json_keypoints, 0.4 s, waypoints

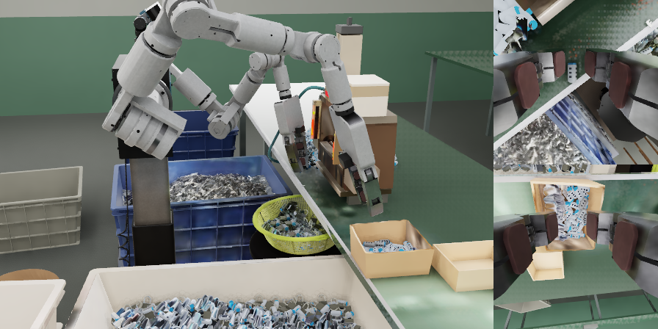R 594 -517 174, 34 8 -94, 0 100 8, 51. L 576 182 22, 21 -15 -97, -60 -80 -1, 41. Camera 84 -1769 769, 13 93 -34, 99 -14 0
{"right": {"points": [552.9, -526.3, 286.8, 593.7, -552.3, 171.4, 593.4, -481.6, 177.2]}, "left": {"points": [550.9, 200.3, 137.7, 557.9, 157.7, 21.7, 594.5, 205.9, 22.0]}}

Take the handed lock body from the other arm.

{"right": {"points": [553.0, -526.4, 286.6, 593.9, -553.0, 171.2, 593.6, -481.1, 177.0]}, "left": {"points": [550.5, 200.8, 129.4, 560.6, 162.3, 13.4, 591.1, 202.7, 13.6]}}
